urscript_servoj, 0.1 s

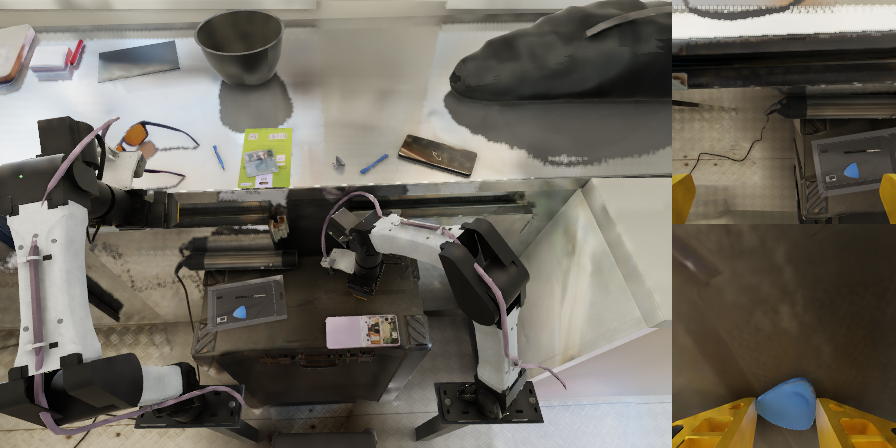R joints 42 116 78 -53 0 -26, 265 -65 12, -1 -1 -100, 93 -36 -1, 29. L joints 14 78 99 -85 5 12, 273 363 304, 45 2 -89, 2 -100 -1, 94. Camera -126 15 859, 56 -1 -83, -1 -100 1
servoj([0.7406, 2.0197, 1.3614, -0.9308, 0.0086, -0.4599]) # right
rq_move(175) # right
servoj([0.2419, 1.3546, 1.7194, -1.4802, 0.0948, 0.2103]) # left
rq_move(0) # left

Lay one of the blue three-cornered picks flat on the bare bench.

rq_move(188) # right
